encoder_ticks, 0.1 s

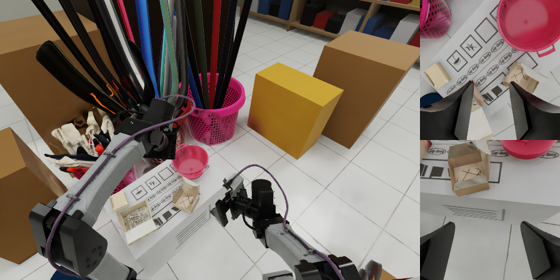R joints 11 68 20 19 -41 -15, 269 -62 90, 52 77 -37, 80 -59 -9, 87. L joints -18 90 93 -59 -16 -13, 363 142 237, 60 10 -80, 2 -99 -10, 46. Camera -96 -39 796, 69 3 -72, 3 -100 0
2172,2820,2273,2261,1582,1882,87,1838,3077,3104,1382,1862,1903,46

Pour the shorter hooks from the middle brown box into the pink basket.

2210,2961,2220,2582,1522,1884,87,1967,2999,3185,1197,2021,2030,48
